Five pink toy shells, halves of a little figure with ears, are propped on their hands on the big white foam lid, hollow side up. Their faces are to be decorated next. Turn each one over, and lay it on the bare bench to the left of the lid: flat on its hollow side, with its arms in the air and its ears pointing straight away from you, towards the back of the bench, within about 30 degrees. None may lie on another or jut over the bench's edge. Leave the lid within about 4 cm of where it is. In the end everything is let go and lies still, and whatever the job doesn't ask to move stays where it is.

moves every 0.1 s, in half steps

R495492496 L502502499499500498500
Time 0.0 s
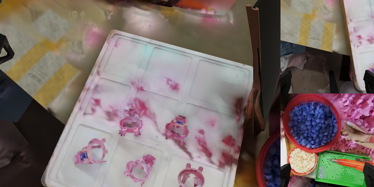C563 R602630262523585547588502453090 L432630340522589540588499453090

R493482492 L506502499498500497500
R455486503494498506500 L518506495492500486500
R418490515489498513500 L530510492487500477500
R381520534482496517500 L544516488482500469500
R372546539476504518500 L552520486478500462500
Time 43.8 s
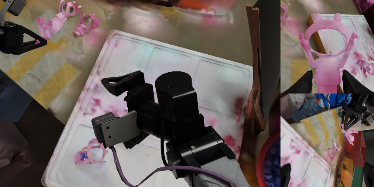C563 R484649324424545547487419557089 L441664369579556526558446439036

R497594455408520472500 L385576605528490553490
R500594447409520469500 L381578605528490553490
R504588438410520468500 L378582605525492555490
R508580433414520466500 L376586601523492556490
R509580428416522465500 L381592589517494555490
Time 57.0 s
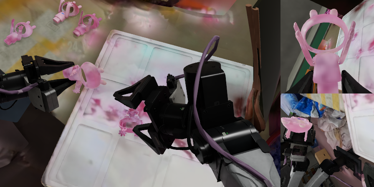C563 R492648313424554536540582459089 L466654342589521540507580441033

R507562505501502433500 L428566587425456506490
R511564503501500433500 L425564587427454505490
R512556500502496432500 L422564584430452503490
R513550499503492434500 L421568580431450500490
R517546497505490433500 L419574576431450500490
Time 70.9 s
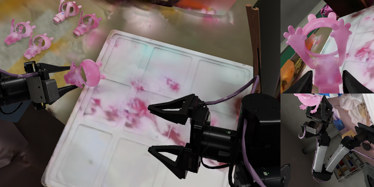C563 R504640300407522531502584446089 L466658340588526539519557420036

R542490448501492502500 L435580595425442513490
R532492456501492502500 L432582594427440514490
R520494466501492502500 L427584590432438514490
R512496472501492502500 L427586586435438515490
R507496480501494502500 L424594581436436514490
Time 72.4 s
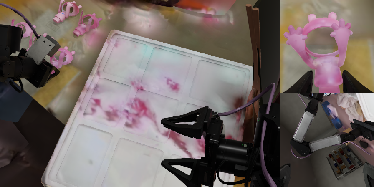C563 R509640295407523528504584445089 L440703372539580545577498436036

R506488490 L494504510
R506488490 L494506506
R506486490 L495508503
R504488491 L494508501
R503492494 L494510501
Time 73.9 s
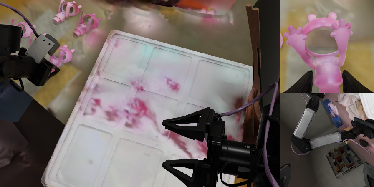C563 R509638293406522527504585447089 L439703373539579547578499437036

L496508500
L497506499
L497506499
L496506498
L496506498
L496506498
L497506499
L497506499
L496506498
L496508498
L496506498498500501522
L496508498498500501522
L498508497498500501516
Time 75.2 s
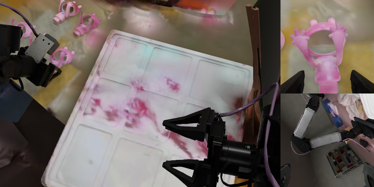C563 R509638293406522527504585447089 L439703373538579547578500438057

L498508497
L498506497
L501506497
L500496496
L497486495
L493444488
L487400482
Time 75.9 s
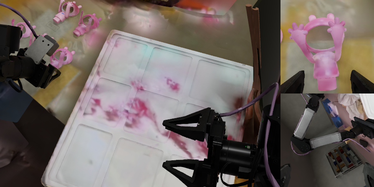C563 R509638293406522527504585447089 L438701371538581545578498438057

L485360481
L482344480
L486380471
L489418460491504501500
L495462459487504501500
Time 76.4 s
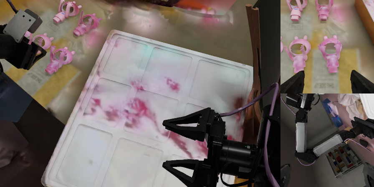C563 R509638293406522527504585447089 L435676371536578551580502440057

L499478466488504500500
L502484476495506499500
L504480486
L506476494503506498500
L507474496503504498500
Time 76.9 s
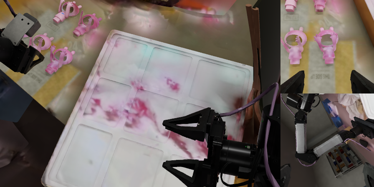C563 R509638293406522527504585447089 L434677367536581546580499439057

L508474498505504497500
L506472499505504497500
L506472499505504497500
L506472499505504497500
L507472500505504497500
L507472500505504497500
L507472500505504497500
L507474500505504497500
L506474499505504497500
L506474499505504497500
L506474499505504497500
L506474499505504497500
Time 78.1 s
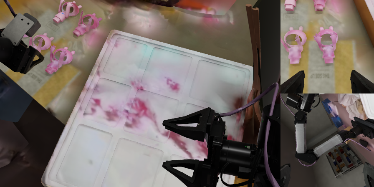C563 R509638293406522527504585447089 L434677367536582545580499439057

L506474499505504497500
L507476500505504497500
L505484501
L503494501
hold
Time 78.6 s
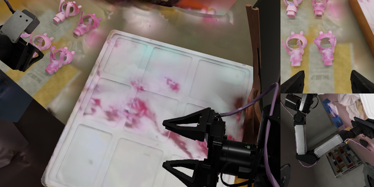C563 R509638293406522527504585447089 L435673367538580547579499438057

hold
hold
hold
hold
hold
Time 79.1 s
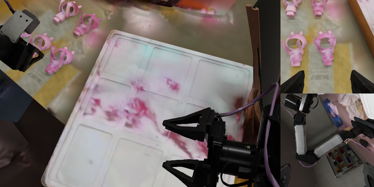C563 R509638293406522527504585447089 L435673367538580547578499438057

hold
hold
hold
hold
hold
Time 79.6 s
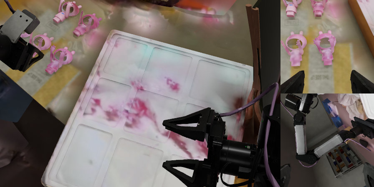C563 R509638293406522527504585447089 L435673367538580547578499438057

done
